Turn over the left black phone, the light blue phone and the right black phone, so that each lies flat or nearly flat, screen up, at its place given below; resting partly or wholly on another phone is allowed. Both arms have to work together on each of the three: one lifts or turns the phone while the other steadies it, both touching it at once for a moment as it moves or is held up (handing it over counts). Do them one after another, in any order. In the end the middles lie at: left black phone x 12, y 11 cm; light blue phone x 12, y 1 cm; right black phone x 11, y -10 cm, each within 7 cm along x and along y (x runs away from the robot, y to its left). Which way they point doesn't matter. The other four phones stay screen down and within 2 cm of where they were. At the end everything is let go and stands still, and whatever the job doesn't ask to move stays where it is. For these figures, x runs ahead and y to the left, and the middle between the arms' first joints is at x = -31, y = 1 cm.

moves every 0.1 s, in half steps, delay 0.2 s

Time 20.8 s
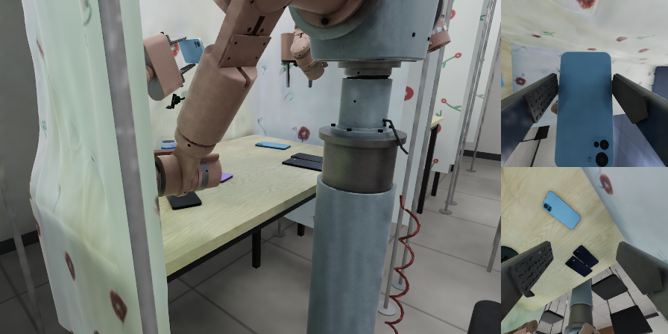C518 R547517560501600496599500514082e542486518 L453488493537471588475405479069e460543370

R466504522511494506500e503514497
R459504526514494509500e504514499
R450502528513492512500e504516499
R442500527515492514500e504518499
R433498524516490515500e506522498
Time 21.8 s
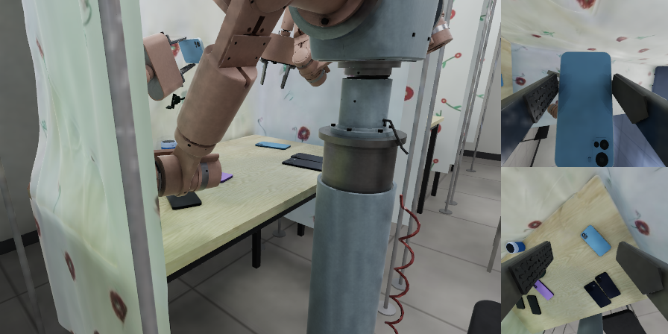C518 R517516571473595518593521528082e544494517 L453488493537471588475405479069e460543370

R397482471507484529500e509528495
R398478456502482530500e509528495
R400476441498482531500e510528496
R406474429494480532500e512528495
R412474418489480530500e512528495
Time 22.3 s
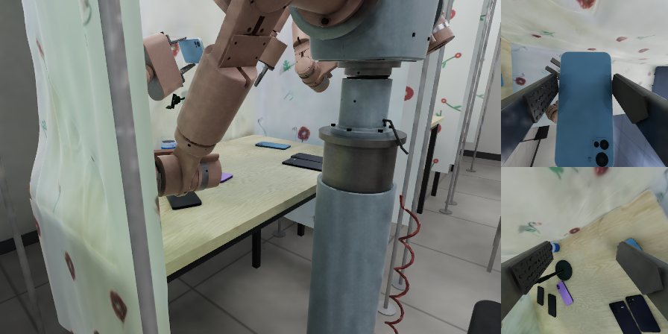C518 R493510563448584517582542539082e546500515 L453488493537471588475405479069e460543370

R421470407487480530500e512528495
R432468398484478527500e513528494
R445468391480476526500e512526492
R455466388479476524500e512526492
R466466389476478521500e513526494
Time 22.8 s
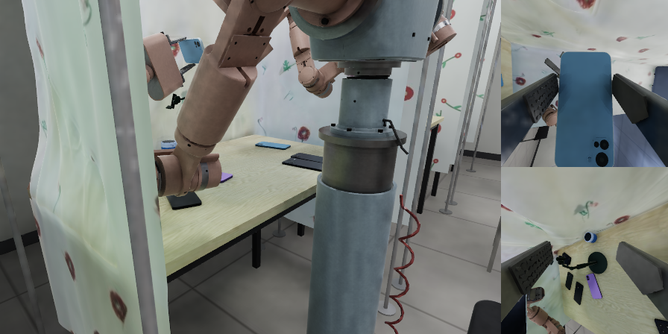C518 R472502540426567496559567545082e549507514 L453488493537471588475405479069e460543370

R478466389476478518500e513524494
R489468393475478517500e512524492
R498468401475480514500e512522492
R503470410475480511500e512518495
R508472418478482508500e509516495
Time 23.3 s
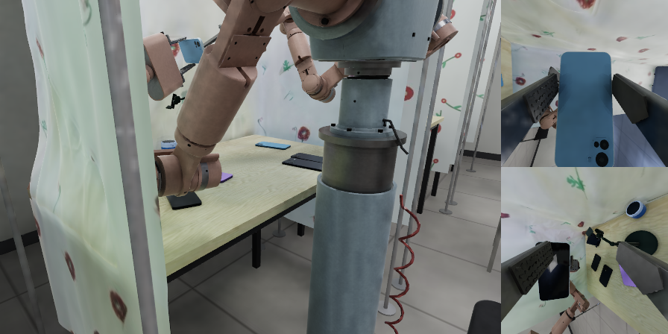C518 R465492512419549468537586536082e552513512 L453488493537471588475405479069e460543370

R513474430478484506500e507514496
R512478441483486505500e507512496
R511482455487488503500e506510498
R511488467490492504500e505508496
R505494482493496501500e503506497
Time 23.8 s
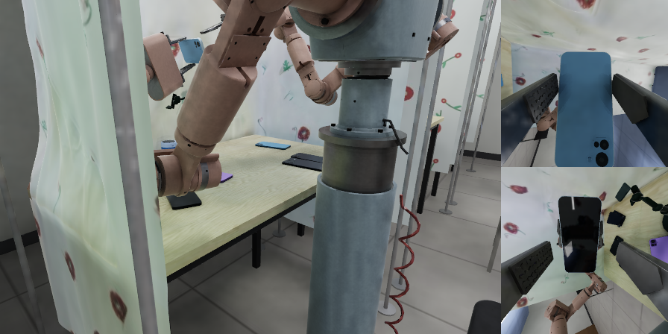C518 R468485493422535447526594523082e554517511 L453488493537471588475405479069e460543370

R502498493e500502500
hold
hold
hold
hold
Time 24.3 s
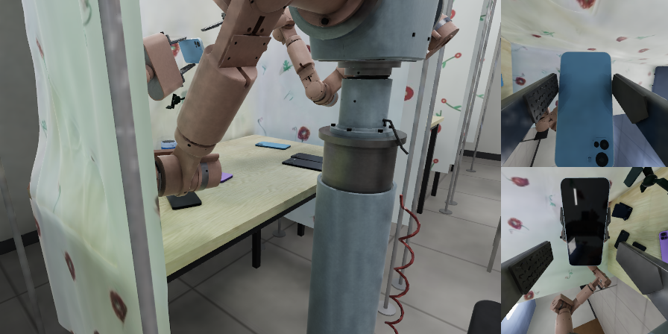C518 R468484490423533445525594521082e555518509 L453488493537471588475405479069e460543370

R488506489e496502480
R469514471501502502500e488502444
R467514465e487502437
R483508478e494502463
R496502493
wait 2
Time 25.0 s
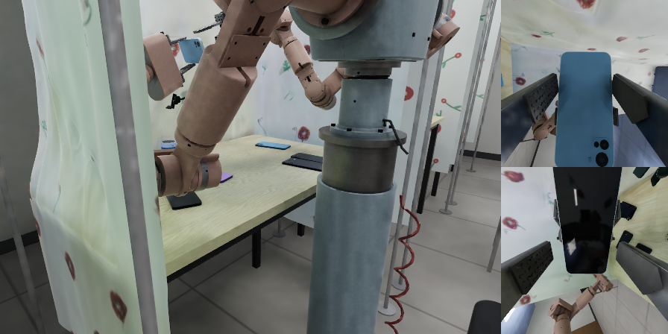C518 R463486485423533446525594521082e553517501 L453488493537471588475405479069e460543370

hold
R490504495e498500489
R473514484e494498468
R470516481e494496463
R484508488e496498477
R496502495
hold
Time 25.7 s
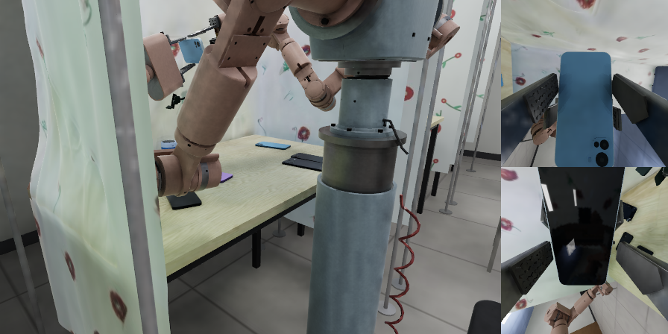C518 R459489483422533446525594522082e552517498 L453488493537471588475405479069e460543370

hold
hold
R500500500501500502460
R500500500501500502460
R500500500500500500460
R500500500500500500460
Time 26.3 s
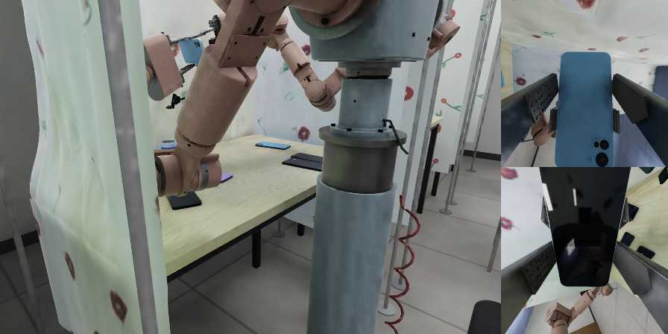C518 R459489483422533446525594522069e552517497 L453488493537471588476405479069e460543370

R500500500500500500460
hold
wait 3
L500500500500500500514
L499502498500500500514
L491504492500500500509
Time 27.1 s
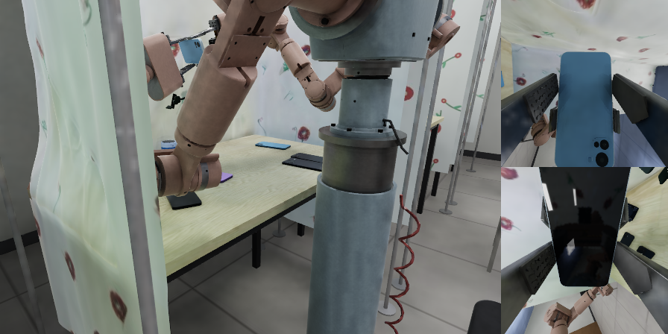C518 R459489483422533446525594522069e552517497 L453488493537471588475405479071e460543370

L481510487
L476512484
L476512484
L486508491
L480460480510498494500
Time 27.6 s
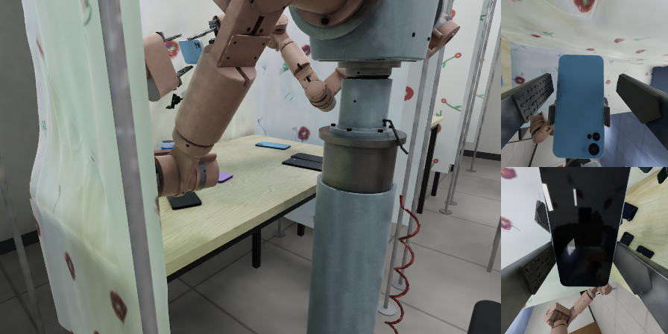C518 R459489483423533446525594522069e552517497 L450489490538470588474406479084e459543369

L470414468519498486500
L463398461521500482500
L463398461522500483500
L479440479513498491500
L495482494
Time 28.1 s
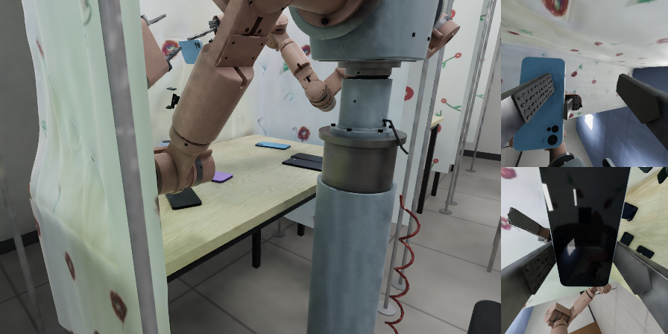C518 R459489483423533446525594522069e552517497 L443473483533456584464412468083e458543370

hold
hold
hold
R515512481505492496490e502502506
R557542437515472490490e510510518
R607578398525452483490e519520531
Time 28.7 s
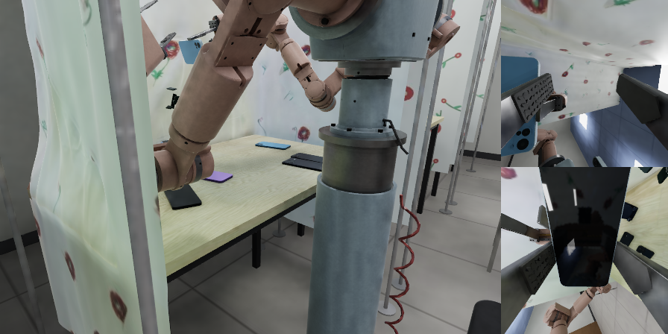C518 R460490482424534445525594523069e553518498 L440467481531451582462415464083e458542371

R641604397530442476490e526524539
R644604424530446476490e523520538
R603572460520464483490e517512528
R545530487509484492490e508506512
R510506499
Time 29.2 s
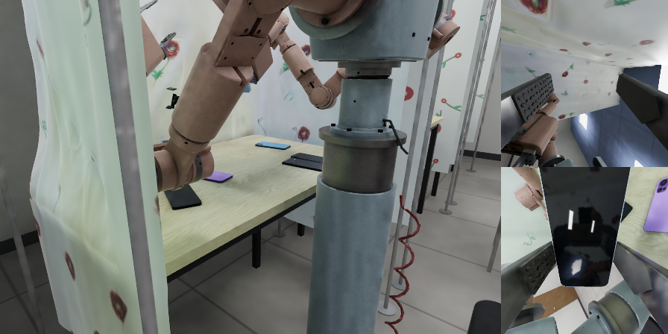C518 R491512460460559429524581554069e557521504 L440467481531451582462415464083e458542371

hold
hold
hold
R497514497503500497490e500500500
R491550492514498488490e500496503
R486598491527498476490e495490507
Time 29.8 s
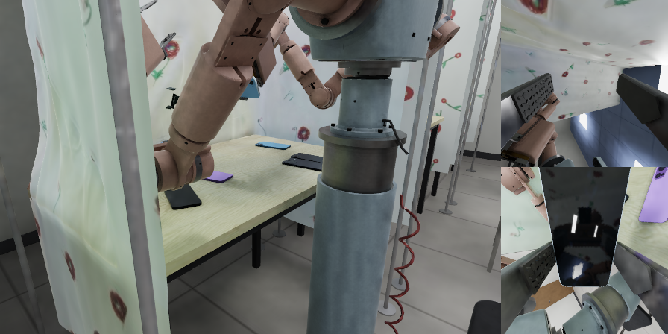C518 R492513460462560430525580555069e557521506 L440467481531451582462415464083e458542371

R487642501542498466490e494484511
R497676524555498463490e492480515
R509688559566498463490e493478519
R519680595570500465490e493478519
R523652618567500473490e495480518
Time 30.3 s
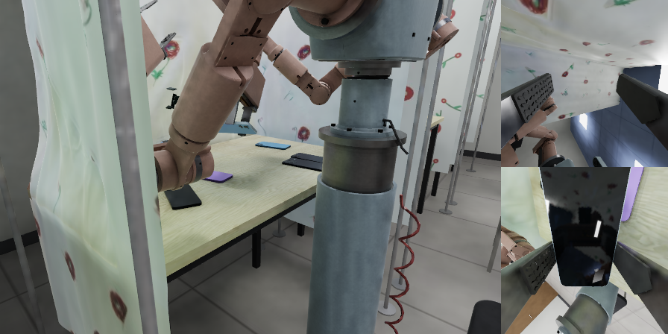C518 R490551464485591461542542581069e556519508 L440467481531451582462415464083e458542371

R524610615555500481490e496486517
R516560579535500488490e496490511
R506520532514500495490e497494503
R500504506
hold
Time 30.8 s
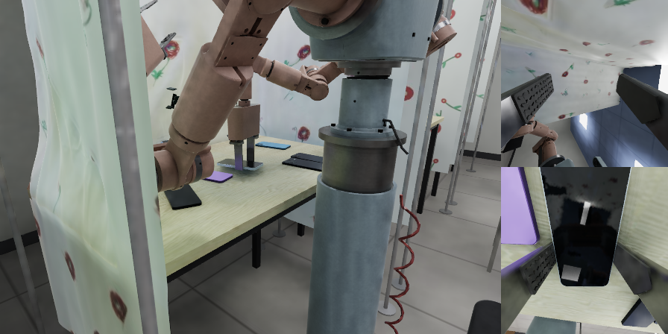C518 R495576486501600499546500589069e555515511 L440467481531451582462415464083e458542371

hold
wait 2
R500506500
R500516500
R500520500
R503518500
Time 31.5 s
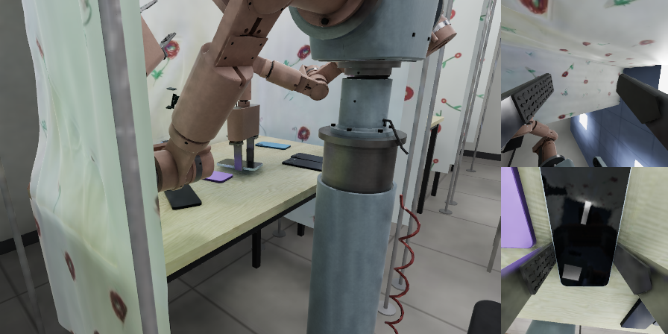C518 R495576487500600500546500589069e555515512 L440467481531451582462415464083e458542371

R503512500
R500510500e499494511
R500506500e499490514
R500504503
R500504503
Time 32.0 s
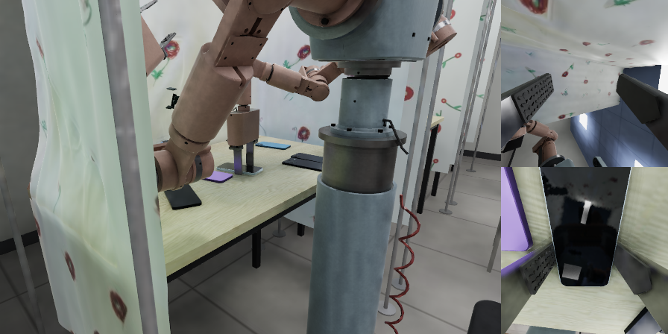C518 R495579485500600499546500589069e556516512 L440467481531451582462415464083e458542371

hold
R500504500
R500500500
R500500500
R500500500
R501498502
hold
hold
R500500500
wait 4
R500498500500500500514
R500496500500500500514
R500452500500500500509
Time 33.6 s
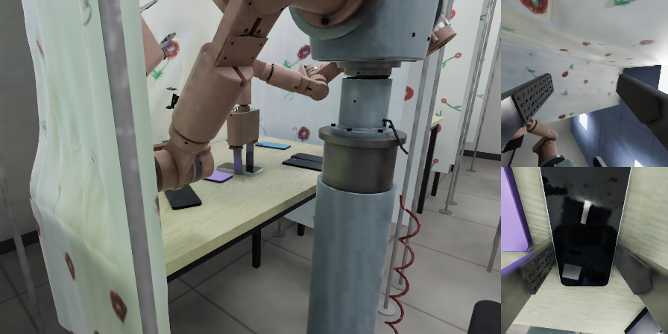C518 R495579486500600499546501589072e555514513 L440467481531451582462415464083e458542371

R500408500
R522392504492492497500
R548394506482482492500
R559398512478480487500e498458555
R559398512479480489500e498452555
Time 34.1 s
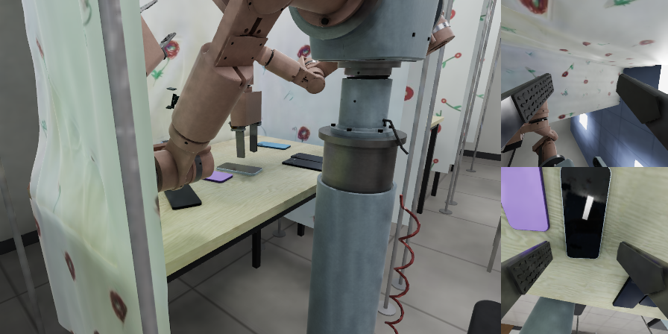C518 R501560486505600494539504592083e553509517 L440467481531451582462415464083e458542371

R533440511488488495500
R507482505
hold
hold
hold
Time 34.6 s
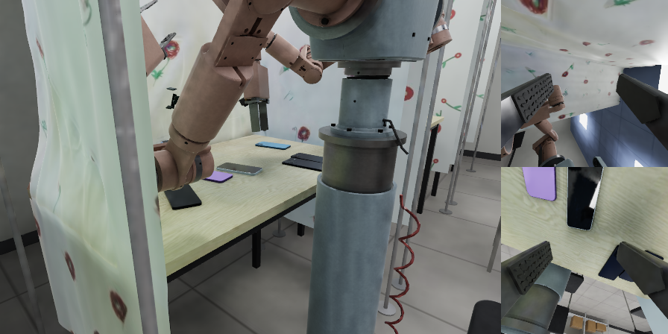C518 R508546488510598485531512594083e553502525 L440467481531451582462415464083e458542371

R505504503502498499500e502498506
R520520514502496493500e510496521
R541542528500494484500e520494541
R562558544499496477500e530490559
R581566559498500470500e539484572
R596568573497508466500e547476581
R604562582495516464500e555470584
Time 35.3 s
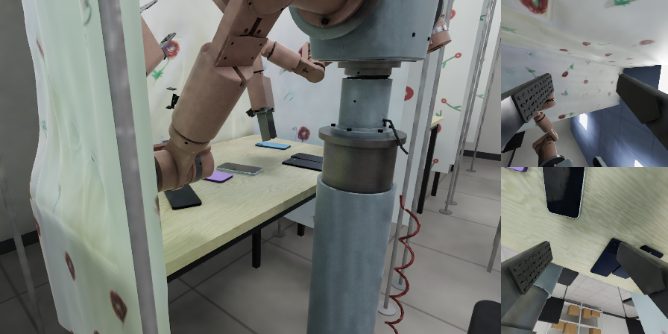C518 R520558495526595484529509595083e559500535 L440467481531451582462415464083e458542371

R605554586494524466500e561468582
R598542587494532468500e562466576
R587530581496536474500e562464568
R569522570497534481500e556468555
R549514556497528487500e543474540
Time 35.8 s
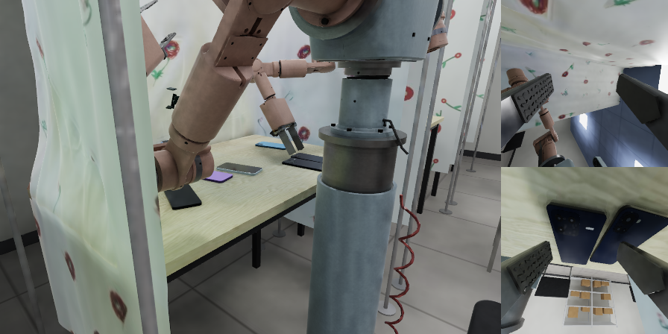C518 R543570512546584471548504588083e571494552 L440467481531451582462415464083e458542371

R529508536498518491500e525484523
R510502515500508497500e511494509
hold
hold
hold
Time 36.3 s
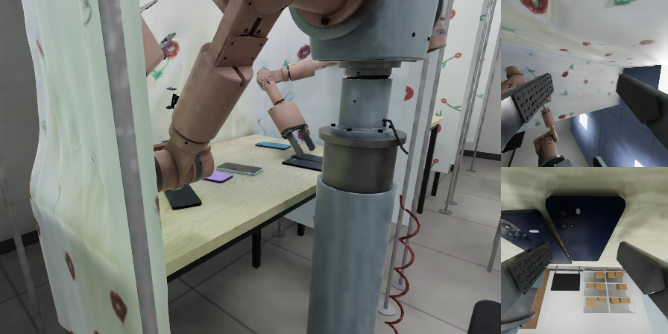C518 R552572522547580462562501578083e580489560 L440467481531451582462415464083e458542371

hold
R500502500500500500460
R500504503500500500460
R498504501500500500480
R498504501500500500492
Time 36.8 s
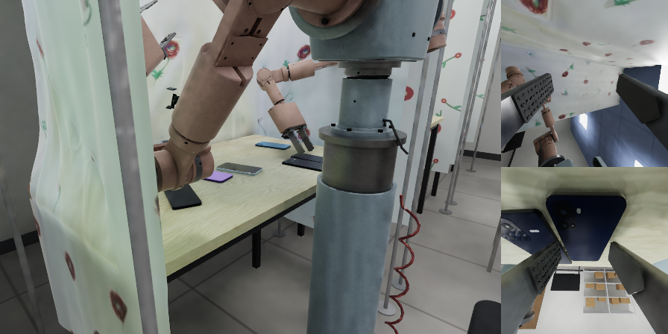C518 R552573523547580462563501578048e580489560 L440467481531451582462415464083e458542371

R500504503
R500504500
hold
hold
hold
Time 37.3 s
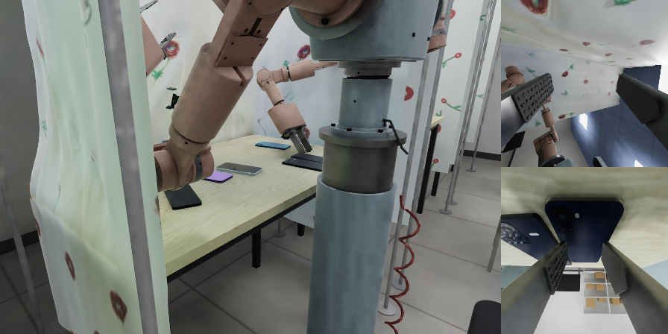C518 R552573523547580462563501578042e579490560 L440467481531451582462415464083e458542371

hold
R500506500
R498510501
R500510500
R500506500
R500504500
R500504500
R500504500
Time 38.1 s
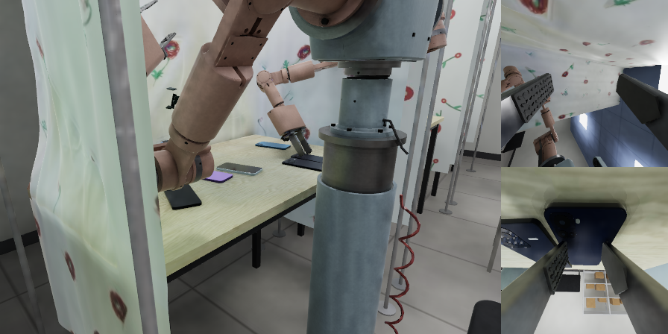C518 R551575523546580462563501578042e579490560 L440467481531451582462415464083e458542371

R500504500
R500504500
R500504500
R500504500
R500506500
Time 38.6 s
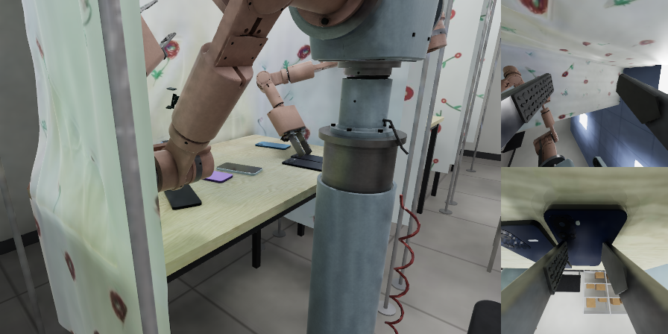C518 R551575523547580461563501578042e579491560 L440467481531451582462415464083e458542371

R500500500
R500500500
R500500500
R498498501
R498498501
hold
R503500503
R504502505
R508504509
R511504512
R506502510
R508502512
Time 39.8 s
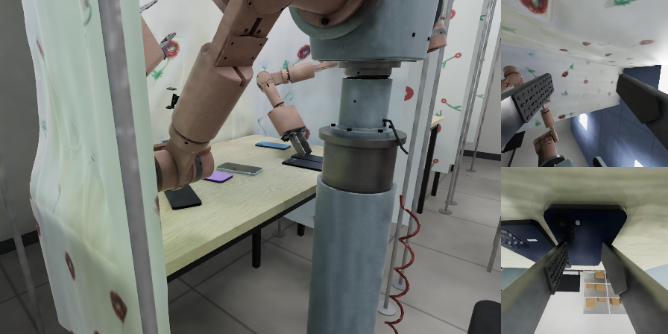C518 R552575524546580461563501578042e580490560 L440467481531451582462415464083e458542371

R511502512
R511502512
R508502512
R508502512
R508502509
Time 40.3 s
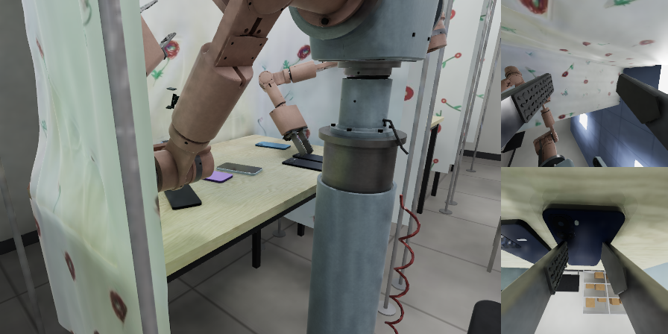C518 R554575526546580461563501578041e582490561 L440467481531451582462415464083e458542371

R507502508
R505502506
R503502503
R501486502
R501470502
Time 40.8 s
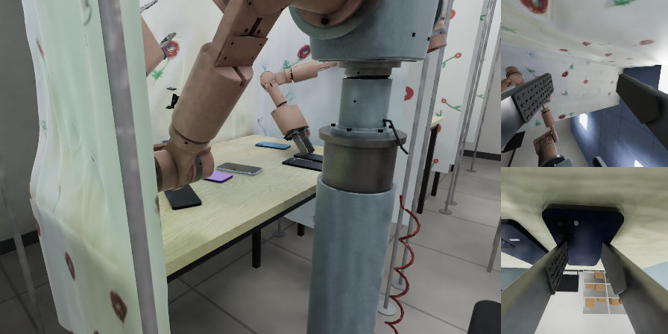C518 R555575527546580461563501578041e583490562 L440467481531451582462415464083e458542371

R500478503
R498492501
hold
hold
hold
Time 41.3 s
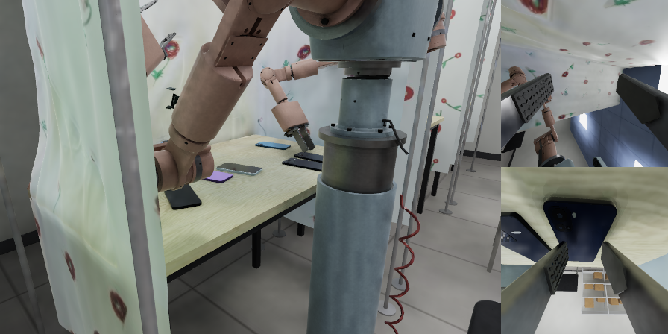C518 R555572528546580462562501578041e583488563 L440467481531451582462415464083e458542371

R500500500500500500540
R500500500500500500540
R500500500500500500518
hold
hold
hold
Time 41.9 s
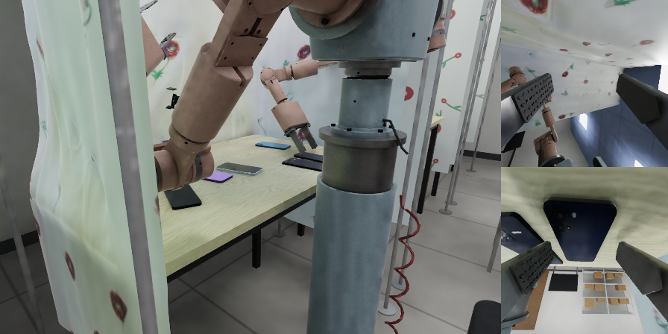C518 R555572528546580462562501578081e583488563 L440467481531451582462415464083e458542371

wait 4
R500504494502506499500
R501508486502512499500
R501508489499508498500
R502512496
R500516500
R500518500
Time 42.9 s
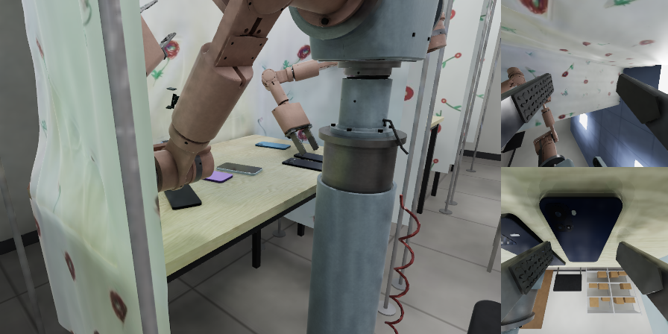C518 R556574527546579460567499575081e584489563 L440467481531451582462415464083e458542371

R500514500
R500510500
R500506500
R500504500
R500504500
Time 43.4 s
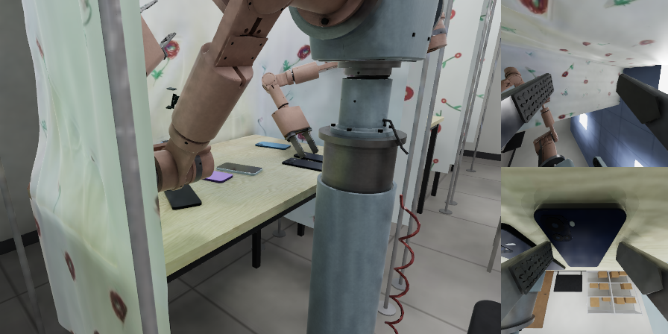C518 R556577527545579459567500574081e584491563 L440467481531451582462415464083e458542371

hold
R500504500
hold
R500504500
R500504500
